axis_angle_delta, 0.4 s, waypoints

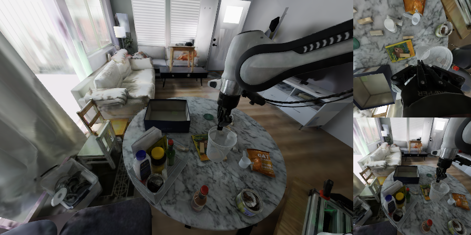R 524 23 248, -9 5 -100, -67 73 9, 5. Camera 379 434 601, 57 -54 -63, -66 -75 5

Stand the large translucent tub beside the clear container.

position: 1.3 4.4 -4.4; rotation: 0.40 -0.39 0.83 3.3; gripper: 0.0
